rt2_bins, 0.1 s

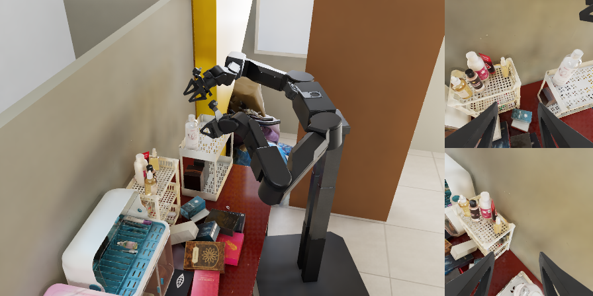R 520 -132 621, 84 26 -48, 39 -90 18, 51. L 460 86 583, 69 -55 -48, -63 -78 -2, 46. Camera 552 1504 1459, -9 -82 -56, -99 11 0

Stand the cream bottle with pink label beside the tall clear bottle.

0 132 132 125 129 131 129 122 127 135 130 128 127 132 136
